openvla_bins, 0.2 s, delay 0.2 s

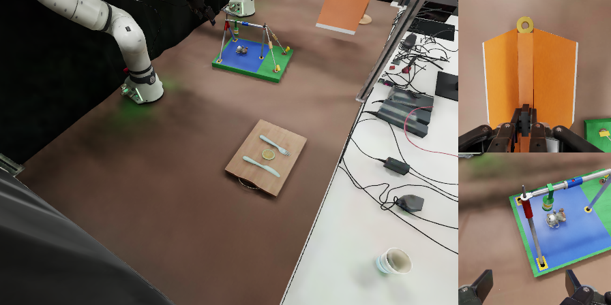R -108 -664 1155, 34 20 92, 73 56 -40, 87. L 649 -888 1205, 2 57 82, -47 73 -49, 15. Camera 845, -2 -56 -83

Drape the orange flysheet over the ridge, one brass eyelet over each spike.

128 128 128 128 128 128 255 95 127 105 128 128 128 0
